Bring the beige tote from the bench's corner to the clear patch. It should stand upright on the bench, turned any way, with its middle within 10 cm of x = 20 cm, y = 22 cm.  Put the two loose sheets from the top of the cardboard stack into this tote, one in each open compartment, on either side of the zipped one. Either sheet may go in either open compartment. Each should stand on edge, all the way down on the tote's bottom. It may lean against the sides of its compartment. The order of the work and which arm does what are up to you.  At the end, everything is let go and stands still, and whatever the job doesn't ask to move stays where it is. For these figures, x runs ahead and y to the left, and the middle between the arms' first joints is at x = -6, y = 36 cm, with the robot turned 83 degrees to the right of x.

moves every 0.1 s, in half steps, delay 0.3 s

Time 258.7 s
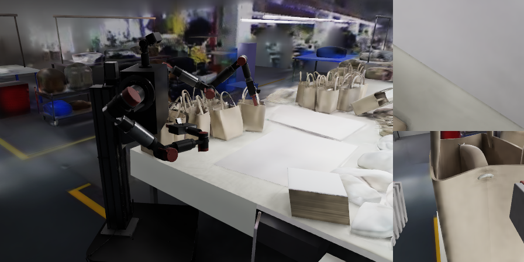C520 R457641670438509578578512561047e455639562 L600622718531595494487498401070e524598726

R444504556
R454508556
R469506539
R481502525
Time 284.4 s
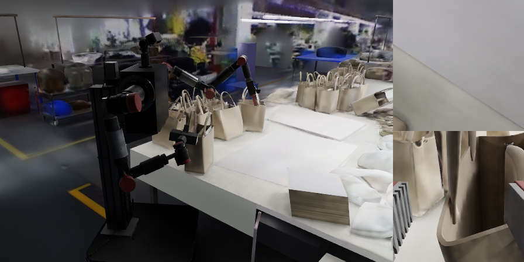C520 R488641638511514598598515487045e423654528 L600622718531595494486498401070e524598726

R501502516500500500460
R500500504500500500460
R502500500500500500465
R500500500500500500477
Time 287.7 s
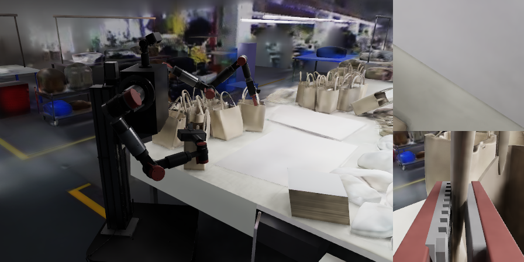C520 R485642651472507596595511527006e449650540 L600622718531595494486498401070e524598726

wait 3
R500502500500500500517
R500502500500500500517
R504490492500500502511
R507480482
R518476445
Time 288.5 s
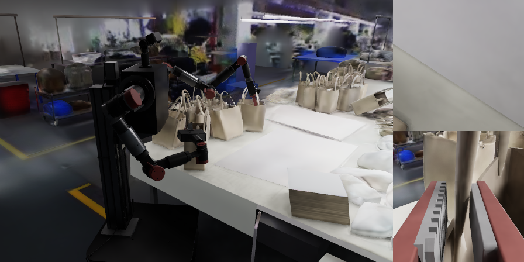C520 R485643651472507596596510527021e449650539 L600622718531595494486498401070e524598726

R527474411
R538484393494502492540
R544490386487504484540
R555498378481508475538
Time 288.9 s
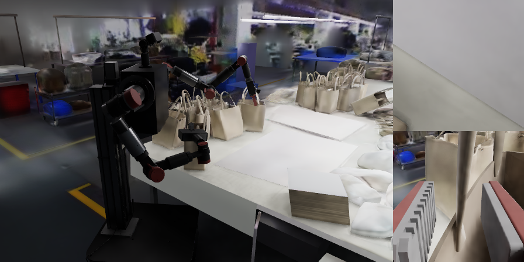C520 R489638637472508596596509527027e451649531 L600622718531595494486498401070e524598726

R561504372479510467526
R569508371477510463514
R573512375475510463500
R580516381475510463500
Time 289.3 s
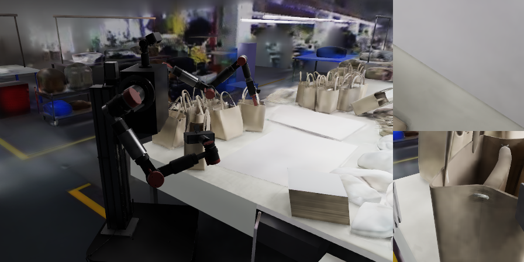C520 R499637615479522595597496522068e456647517 L600622718531595494486498401070e524598726

R586520385475512463500
R594522390475512465500
R598526394475512465500
R602530400475512463500
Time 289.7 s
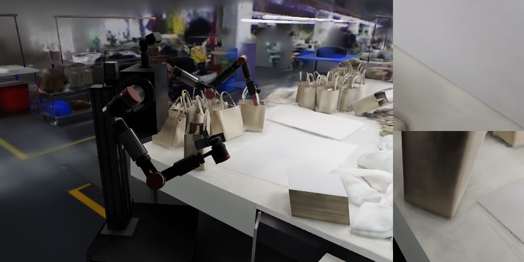C520 R516641590496543590594472518069e461642501 L600622718531595494486498401070e524598726

R606532404477510463500
R607530406477510465500
R607530408477512465500
R607532408475512463500
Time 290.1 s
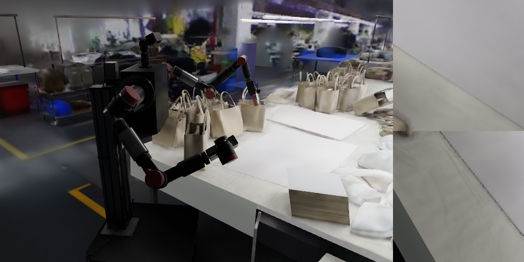C520 R537647569516557580584450519069e464636492 L600622718531595494486498401070e524598726

R607532406475512463500
R605530406477512465500
R605532408477512465500
R603530412479512465500
